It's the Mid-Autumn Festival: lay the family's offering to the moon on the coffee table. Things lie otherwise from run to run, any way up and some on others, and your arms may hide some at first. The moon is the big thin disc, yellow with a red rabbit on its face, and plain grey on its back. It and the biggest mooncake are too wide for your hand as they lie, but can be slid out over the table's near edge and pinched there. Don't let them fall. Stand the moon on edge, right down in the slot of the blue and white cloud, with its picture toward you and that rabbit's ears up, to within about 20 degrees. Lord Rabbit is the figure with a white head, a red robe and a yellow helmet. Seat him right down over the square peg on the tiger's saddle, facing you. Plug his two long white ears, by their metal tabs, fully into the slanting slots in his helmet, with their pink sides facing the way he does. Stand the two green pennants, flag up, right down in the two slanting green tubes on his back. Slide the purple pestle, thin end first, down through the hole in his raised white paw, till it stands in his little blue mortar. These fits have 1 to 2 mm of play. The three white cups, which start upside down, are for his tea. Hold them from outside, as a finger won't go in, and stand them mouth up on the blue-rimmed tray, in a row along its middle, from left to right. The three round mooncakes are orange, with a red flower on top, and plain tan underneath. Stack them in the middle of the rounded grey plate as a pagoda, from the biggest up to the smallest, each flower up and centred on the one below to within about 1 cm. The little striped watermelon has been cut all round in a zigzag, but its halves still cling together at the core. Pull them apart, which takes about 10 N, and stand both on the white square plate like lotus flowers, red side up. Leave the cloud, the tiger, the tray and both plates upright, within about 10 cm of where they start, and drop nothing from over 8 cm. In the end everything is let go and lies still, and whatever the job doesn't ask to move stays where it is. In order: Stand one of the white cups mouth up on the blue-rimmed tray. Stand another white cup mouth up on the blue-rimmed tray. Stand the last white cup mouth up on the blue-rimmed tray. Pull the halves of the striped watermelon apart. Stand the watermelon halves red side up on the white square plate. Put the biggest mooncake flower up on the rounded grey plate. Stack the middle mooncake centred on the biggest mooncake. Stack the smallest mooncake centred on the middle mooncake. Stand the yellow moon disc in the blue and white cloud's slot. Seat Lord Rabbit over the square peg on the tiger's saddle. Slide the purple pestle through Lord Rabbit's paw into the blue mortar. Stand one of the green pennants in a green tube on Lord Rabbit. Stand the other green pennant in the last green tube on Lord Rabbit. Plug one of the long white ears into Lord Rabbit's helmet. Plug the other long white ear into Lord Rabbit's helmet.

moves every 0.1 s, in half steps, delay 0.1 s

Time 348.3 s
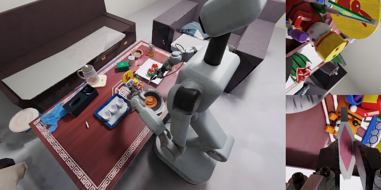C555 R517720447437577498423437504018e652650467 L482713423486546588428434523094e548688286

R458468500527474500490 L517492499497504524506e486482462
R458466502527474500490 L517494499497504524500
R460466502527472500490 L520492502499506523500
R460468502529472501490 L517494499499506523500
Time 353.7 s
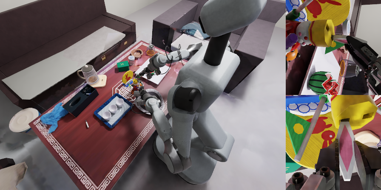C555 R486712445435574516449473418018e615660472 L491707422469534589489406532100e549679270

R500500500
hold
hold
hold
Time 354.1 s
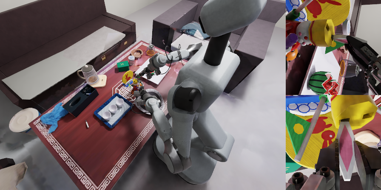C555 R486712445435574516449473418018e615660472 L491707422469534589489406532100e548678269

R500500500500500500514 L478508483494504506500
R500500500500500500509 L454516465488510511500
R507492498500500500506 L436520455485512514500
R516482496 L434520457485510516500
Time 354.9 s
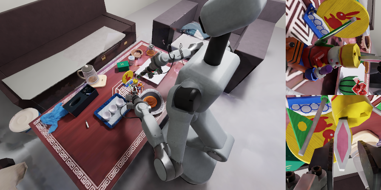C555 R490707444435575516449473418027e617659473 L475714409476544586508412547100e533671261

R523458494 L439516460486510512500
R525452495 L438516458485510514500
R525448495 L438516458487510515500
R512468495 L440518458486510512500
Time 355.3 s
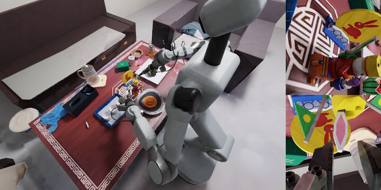C555 R495699443435575516449473418027e619656474 L464717401478550584520418554100e525665258

R503486499 L436520455483510514500
L436516457485510514500
L438518458486510512500
L438518456485510514500
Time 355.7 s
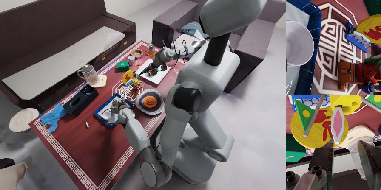C555 R496698443435574516449473418027e620655475 L453721392480557580532427560100e516659256

Re500486508 L438516456485510514500
Re499484510 L438518456486510512500e445450494
L436518457485510514500e441446494
L440522456483510514500
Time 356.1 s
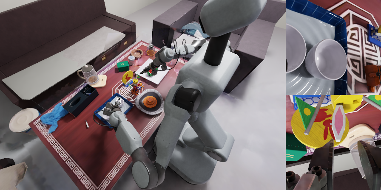C555 R496697443435574516449473418027e620654476 L441725384480563575544437564100e508651255

L444522458486512512500
L440520456486512512500
L437520453484510512500e458462506
L438518456486510512500e458462508
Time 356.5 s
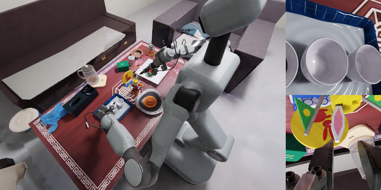C555 R496697443435574516449473418027e620654476 L432728376481568571554447566100e501646256

Re498486508 L437518453485510514500
Re497484510 L442520457486508512500
L442518457486510512500
L438518456486510512500e472486515
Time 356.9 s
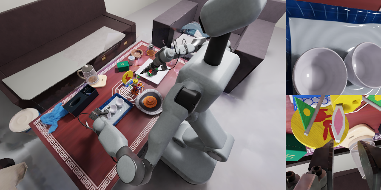C555 R496697443435574516449473418027e620652477 L420733367480574564566462565100e494641258

L436518455484508512500e472486515
L438516456483510514500
L440516458486512512500
L440518456486510512500
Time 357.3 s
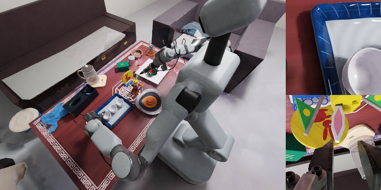C555 R496697443435574516449473418027e620652477 L408736358478579557574476562100e490640261

L440518456486508512500
Re498486508 L441516459488508513500
Re498484508 L444514464488508511500
L463510476494504506500
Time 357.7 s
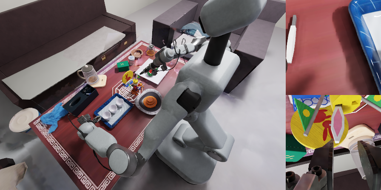C555 R496697443435574516449473418027e619651478 L397740349475583550581489558100e487641265

L469506484496504507500
L470510480492506506500e486494512
L472508483494504505500e485494514
L474504484494502505500
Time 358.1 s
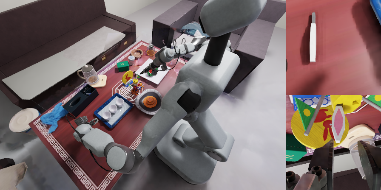C555 R496697443435574516449473418027e619650478 L392742346473583548583494555100e485641267

L479504485494502505500
L485502493
Re498488506 L489502495499502502500
Re498486508 L487502494499502504500
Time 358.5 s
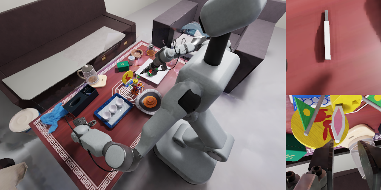C555 R496697443435574516449473418027e619650478 L389743343472584546584498554100e483641268

L489502495
L490502497497500501500
L489502496497502501500
L492500500
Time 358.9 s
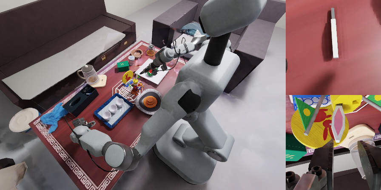C555 R496697443435574516449473418027e619648479 L387743342472584545585500553100e483642269

L496500499
hold
hold
hold
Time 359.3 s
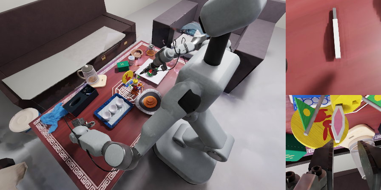C555 R496697443435574516449473418027e619648479 L386743341472584545585500553100e483642270

hold
L497504503500498500487
L496508507500498500488
L495510509500500500491
L494510505498500499484
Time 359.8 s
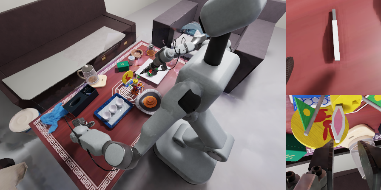C555 R496697443435574516449473418027e619648479 L386745343471584545585500553088e482643271

L494510505499500497486
L494510506501500498491
L494510505500498500484
L494510505498500499486
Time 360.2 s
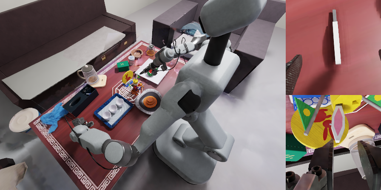C555 R496697443435574516449473418027e619648479 L385747344472585545585500553071e481645273

L496508507498500499491
L494508506501498498484
L494510505501500498486
L494510505498500499491
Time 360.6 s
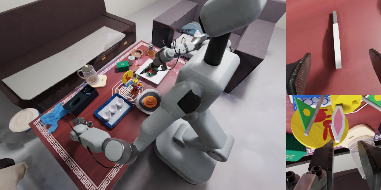C555 R496697443435574516449473418027e619648479 L384749345473585545585499553051e481646275

L494508506498500499485
L496510507500500500486
L496510505501498498490
L494510505499498497492
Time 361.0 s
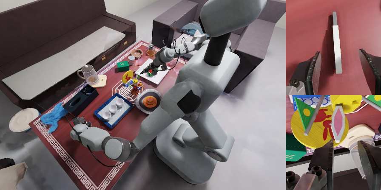C555 R496697443435574516449473418027e619648479 L383751346473585544585499553036e480648278

L494510506498500499494
L494508506
L496510505e490498512
L496510505e490498512
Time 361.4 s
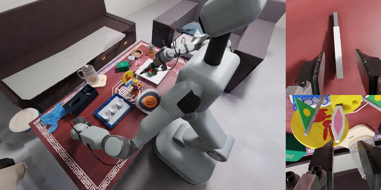C555 R496697443435574516449473418027e619648479 L383752348473586544585499553031e479649280

L495510503
L494510505
L496510505
L496510505
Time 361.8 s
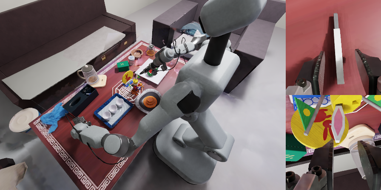C555 R496697443435574516449473418027e619648479 L382755348473586544585500553030e478649282

L497508503
L497506501
L498506499
L500506500
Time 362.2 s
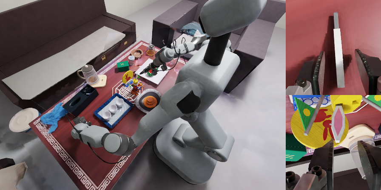C555 R496697443435574516449473418027e619648479 L382756349473586543585500553030e478650284

L500504500
L500506500
L500506500
L501506503
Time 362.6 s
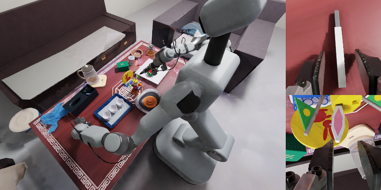C555 R496697443435574516449473418027e619648479 L382757349473586543585500553030e478651284

hold
hold
hold
hold
L500502500501500498469
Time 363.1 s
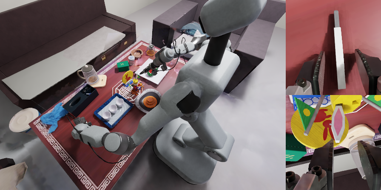C555 R496697443435574516449473418027e619648479 L381757349473586544585500553030e478651285

L500502500501500498469
L499502496500500500481
L499500497500500500494
L501500498500500500494
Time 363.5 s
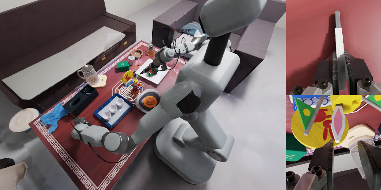C555 R496697443435574516449473418027e619648479 L381758349473586544585499553007e478650284

L501500498500500500494
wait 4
R501500498 L500480500
R501502496502498501500 L500462500
R499502496503498499506 L503442509495504509494
R502502494503500499506 L514438521489508515494
R500502494503498499508 L530448539485514521494
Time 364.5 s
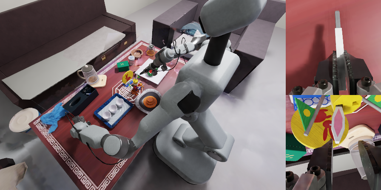C555 R496697443435574517449474418031e618648479 L382749348469587539585506552007e479646278

R500502492503498499505 L536462545484518524494
R500502494503498499507 L543470545482520524494
R500500494503498499505e490490505 L542472540482520526494
R500500494503500499506e489488507 L540472541483520528494
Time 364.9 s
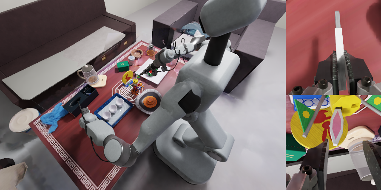C555 R496698441436575517450476417039e617648479 L388742354457585532587530539007e481642272

R500500494 L543474538484520526494
R500500492500498500506 L544474541485520527494
R502500494 L541472538485520529494
R500500494503498499506 L543476538485520529494
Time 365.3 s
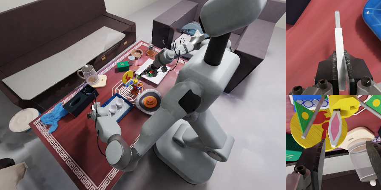C555 R496698440436575517450476417045e616647480 L394736360443578528582552523007e482640269

R501502496 L541476538487520527494
R500502494503498499506 L541476536487522527494e497492497
R500502494503498499505e487488507 L540476533487522529494e496492499
R500500494503498499506e487486507 L539476537489520530494
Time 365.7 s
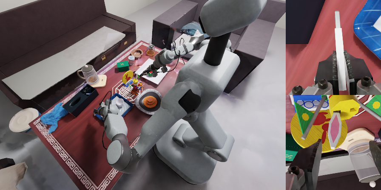C555 R496699440436575518450478416052e614647480 L401731366431566529570571504007e483639268

R499498496 L539476537489520528494
R500500494503498499506 L541478536490522526494
R500502492503498499505 L539480535491522529494
R500500492503498499507 L538480533491522529494
